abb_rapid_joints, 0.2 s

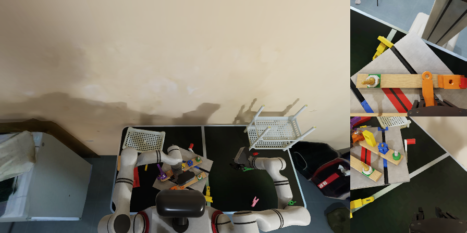R joints 10 70 -87 -91 -98 -80 -232, 344 -333 152, 30 33 -90, 84 -53 9, 31. L joints -85 -97 146 74 85 75 -102, 249 1 114, -15 -7 -99, -45 89 0, 22. Camera -12 21 1329, 50 0 -87, 0 -100 0
T_ROB_R: MoveAbsJ [10.0,70.2,-87.5,-91.0,-98.4,-79.5,-231.7], vmax, fine, tool0;
T_ROB_R: g_MoveTo 31.0;
T_ROB_L: MoveAbsJ [-85.2,-96.9,146.4,74.1,85.3,75.2,-101.9], vmax, fine, tool0;
T_ROB_L: g_MoveTo 21.7;

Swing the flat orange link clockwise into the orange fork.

T_ROB_R: g_MoveTo 31.6;
T_ROB_L: MoveAbsJ [-85.1,-96.7,146.6,74.5,85.2,76.0,-96.4], vmax, fine, tool0;
T_ROB_L: g_MoveTo 0.0;
